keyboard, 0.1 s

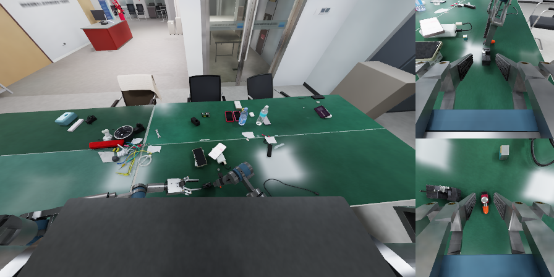R 76 859 266, -10 97 24, 93 0 35, 39. L -69 816 237, 79 57 22, 27 0 -96, 49. Base. Camera 882, 0 79 62, 100 0 0

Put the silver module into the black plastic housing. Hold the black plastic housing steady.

R> z2
